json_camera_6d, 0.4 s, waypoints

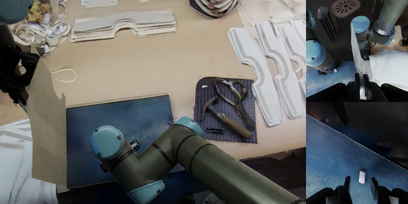R -100 195 814, 0 35 94, -80 57 -21, 39. L -262 -13 468, 4 73 69, -100 9 -3, 9. Camera 899, 0 -35 -94
{"right": {"position": [-0.100, 0.195, 0.814], "rotation": [0.603, 0.748, -0.277, -0.798, 0.565, -0.208], "gripper": 0.039}, "left": {"position": [-0.262, -0.013, 0.468], "rotation": [0.086, 0.683, -0.726, -0.995, 0.091, -0.032], "gripper": 0.009}}

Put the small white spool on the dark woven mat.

{"right": {"position": [-0.104, 0.207, 0.840], "rotation": [0.610, 0.743, -0.275, -0.792, 0.573, -0.210], "gripper": 0.038}, "left": {"position": [-0.262, -0.013, 0.468], "rotation": [0.086, 0.682, -0.726, -0.995, 0.091, -0.032], "gripper": 0.000}}
